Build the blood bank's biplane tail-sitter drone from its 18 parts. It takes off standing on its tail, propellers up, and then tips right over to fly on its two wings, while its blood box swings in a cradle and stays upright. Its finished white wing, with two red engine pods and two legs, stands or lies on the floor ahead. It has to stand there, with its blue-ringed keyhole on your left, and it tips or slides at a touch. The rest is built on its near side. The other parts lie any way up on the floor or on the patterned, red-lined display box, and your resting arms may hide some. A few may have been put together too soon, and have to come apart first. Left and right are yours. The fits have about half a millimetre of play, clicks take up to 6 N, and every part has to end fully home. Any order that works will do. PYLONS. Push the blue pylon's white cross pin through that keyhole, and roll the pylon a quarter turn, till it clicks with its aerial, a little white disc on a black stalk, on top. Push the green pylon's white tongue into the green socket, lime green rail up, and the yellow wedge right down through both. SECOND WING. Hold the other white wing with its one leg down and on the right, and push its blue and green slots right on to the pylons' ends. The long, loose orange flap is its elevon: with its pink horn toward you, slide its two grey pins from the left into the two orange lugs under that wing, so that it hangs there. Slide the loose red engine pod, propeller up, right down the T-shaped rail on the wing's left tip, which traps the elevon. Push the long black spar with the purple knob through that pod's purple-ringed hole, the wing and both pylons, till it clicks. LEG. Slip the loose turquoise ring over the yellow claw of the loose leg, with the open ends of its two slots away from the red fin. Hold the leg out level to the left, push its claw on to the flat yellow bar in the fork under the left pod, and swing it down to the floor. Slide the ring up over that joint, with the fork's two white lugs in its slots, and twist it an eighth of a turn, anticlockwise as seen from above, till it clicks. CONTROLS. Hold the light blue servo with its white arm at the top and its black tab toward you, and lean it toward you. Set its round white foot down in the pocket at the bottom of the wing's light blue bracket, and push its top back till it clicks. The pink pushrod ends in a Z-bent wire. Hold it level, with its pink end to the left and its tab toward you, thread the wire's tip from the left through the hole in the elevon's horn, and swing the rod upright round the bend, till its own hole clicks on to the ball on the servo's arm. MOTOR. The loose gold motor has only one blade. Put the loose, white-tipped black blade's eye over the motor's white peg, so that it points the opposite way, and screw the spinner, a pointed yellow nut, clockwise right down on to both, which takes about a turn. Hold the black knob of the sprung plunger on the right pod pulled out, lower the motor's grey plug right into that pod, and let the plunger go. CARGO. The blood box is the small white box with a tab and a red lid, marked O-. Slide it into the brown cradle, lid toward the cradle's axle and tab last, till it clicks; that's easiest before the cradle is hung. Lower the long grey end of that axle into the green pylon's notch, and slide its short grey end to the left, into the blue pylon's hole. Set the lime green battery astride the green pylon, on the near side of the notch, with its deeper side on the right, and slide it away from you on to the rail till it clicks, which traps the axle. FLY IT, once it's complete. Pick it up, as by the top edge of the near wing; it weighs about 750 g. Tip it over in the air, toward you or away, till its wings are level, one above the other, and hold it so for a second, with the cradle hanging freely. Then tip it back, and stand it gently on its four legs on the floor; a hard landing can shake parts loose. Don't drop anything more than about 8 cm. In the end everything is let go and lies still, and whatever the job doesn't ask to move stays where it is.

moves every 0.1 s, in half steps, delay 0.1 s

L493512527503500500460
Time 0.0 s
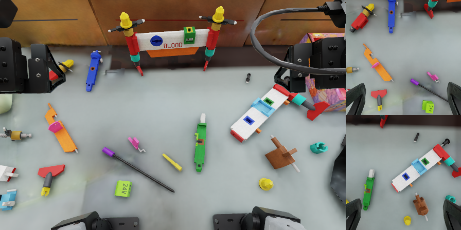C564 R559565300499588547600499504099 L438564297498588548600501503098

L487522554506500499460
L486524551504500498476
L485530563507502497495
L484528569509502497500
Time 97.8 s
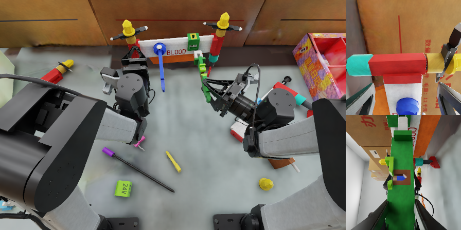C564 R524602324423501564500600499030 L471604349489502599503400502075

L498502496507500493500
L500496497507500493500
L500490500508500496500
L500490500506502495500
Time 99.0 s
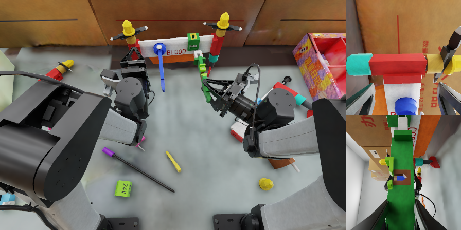C564 R524602324423501564500600499030 L471604348490498599499400498075

L504502515497498500500
L511504530
L515502542
L515500542
L515502535
L511502522
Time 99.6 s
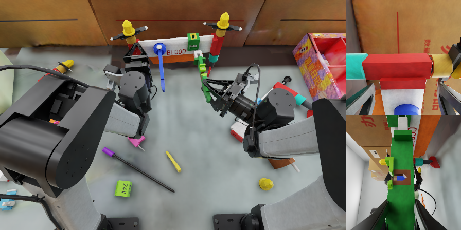C564 R524602324423501564500600499030 L472604354490498599499400498075

L511504520
L511502520
L512500521
L513500524
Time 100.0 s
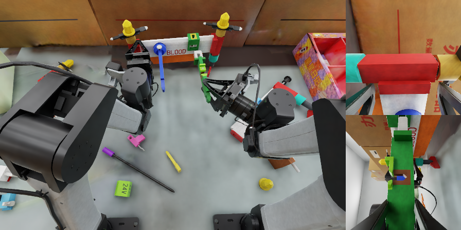C564 R524602324423501564500600499030 L473604356490499600499400498075

L511500522
L511502520
L508502513496498502485
L507500507497498500485
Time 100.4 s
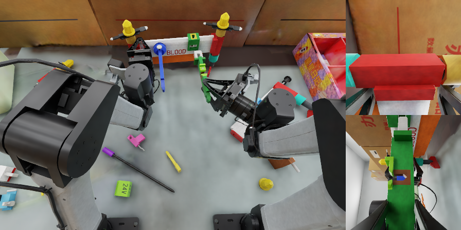C564 R524602324423501564500600499030 L474604359490498600499400498075

L505498506497498500492
L504496505
L504496505
L504496505
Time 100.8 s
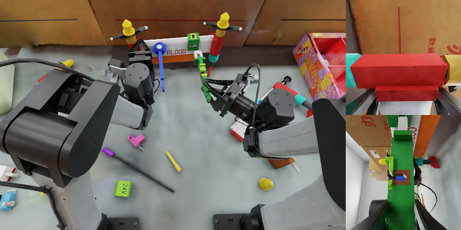C564 R524602324423501564500600499030 L474605359490499599499400499062

L505498503499498502460
L504498501500500500460
L503498500500500500460
L503498500
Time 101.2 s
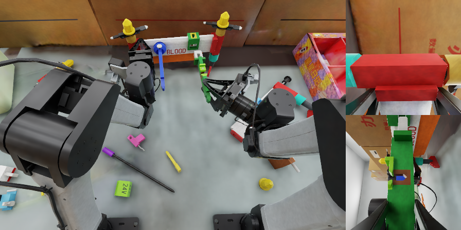C564 R524602324423501564500600499030 L474605360489500599499400500062

L503498500
L503498500
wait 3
L503492500
L503488500
L503488500503504500490
L504488498503506500490
L502494497504504501490
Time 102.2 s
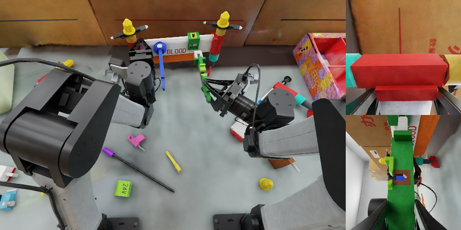C564 R524602324423501564500600499030 L474605360488500599499400500062

L502498497
hold
L502498497
hold
L502498497
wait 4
